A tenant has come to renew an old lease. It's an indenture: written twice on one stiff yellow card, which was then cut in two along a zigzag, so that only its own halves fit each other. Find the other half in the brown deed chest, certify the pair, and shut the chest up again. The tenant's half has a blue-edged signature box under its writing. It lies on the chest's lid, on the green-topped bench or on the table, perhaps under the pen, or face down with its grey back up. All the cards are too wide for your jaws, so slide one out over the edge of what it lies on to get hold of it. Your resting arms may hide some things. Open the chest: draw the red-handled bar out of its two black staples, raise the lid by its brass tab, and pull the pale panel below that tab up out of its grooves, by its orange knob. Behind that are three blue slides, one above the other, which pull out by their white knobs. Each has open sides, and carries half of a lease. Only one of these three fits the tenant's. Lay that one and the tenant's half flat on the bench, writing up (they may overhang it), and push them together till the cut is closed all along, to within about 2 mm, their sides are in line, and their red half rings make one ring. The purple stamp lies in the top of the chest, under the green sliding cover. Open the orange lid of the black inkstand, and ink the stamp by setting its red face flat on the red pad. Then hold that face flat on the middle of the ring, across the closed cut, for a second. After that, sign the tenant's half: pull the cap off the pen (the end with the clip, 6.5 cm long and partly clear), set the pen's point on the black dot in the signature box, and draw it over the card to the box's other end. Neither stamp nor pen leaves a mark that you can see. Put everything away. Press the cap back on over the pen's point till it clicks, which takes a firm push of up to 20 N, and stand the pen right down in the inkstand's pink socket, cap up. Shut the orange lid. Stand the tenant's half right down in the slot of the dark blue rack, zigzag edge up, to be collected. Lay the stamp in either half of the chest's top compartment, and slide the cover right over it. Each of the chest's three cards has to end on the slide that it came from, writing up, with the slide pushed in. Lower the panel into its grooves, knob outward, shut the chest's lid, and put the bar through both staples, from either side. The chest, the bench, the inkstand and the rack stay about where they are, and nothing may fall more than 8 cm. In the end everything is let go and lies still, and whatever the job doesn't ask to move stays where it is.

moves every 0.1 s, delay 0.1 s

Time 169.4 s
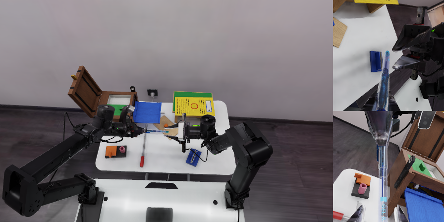C555 R495699359401507508504459591030 L475691355584550523555425464010

R529496500502501501500
R520498499
R507499497
R501499498
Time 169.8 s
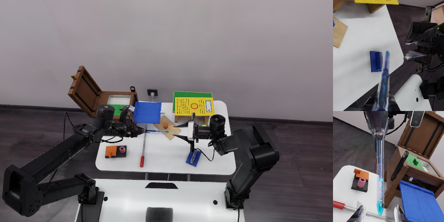C555 R504698359401506510506458591030 L475691355583550523555425464010

R500499498
hold
hold
hold
hold
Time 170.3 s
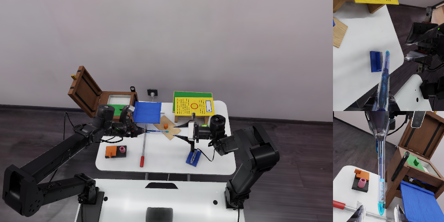C555 R504698359401506509506458591030 L475691355583550523555425464010

R512501499494509498500 L493503498502508506491
R524503499488518497500 L486506496503515511491
R533504500484526497500 L479508496505521517491
R537505500482529497500 L475510495507523519491
